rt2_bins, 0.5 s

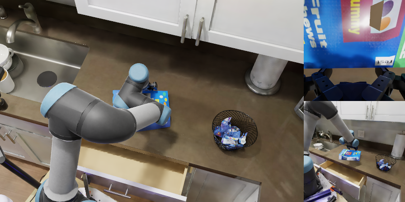R 610 191 40, 29 17 -94, -51 86 0, 85. Camera -84 -296 1371, 43 27 -86, 53 -85 0

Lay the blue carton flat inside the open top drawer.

0 109 117 128 128 128 128 0
